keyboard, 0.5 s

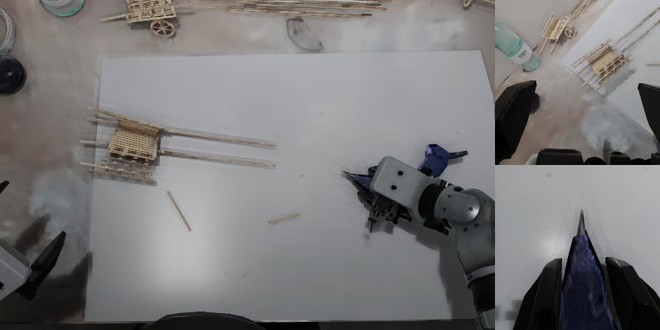R 221 849 114, -55 76 33, 44 -6 89, 32. L -214 690 53, 46 45 76, 64 42 -64, 81. Camera 876, 5 99 16, 100 -5 0

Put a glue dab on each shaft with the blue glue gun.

R> f4 k1 e2 j2 x32 L> a6 f1 s5 k2 q2 l2
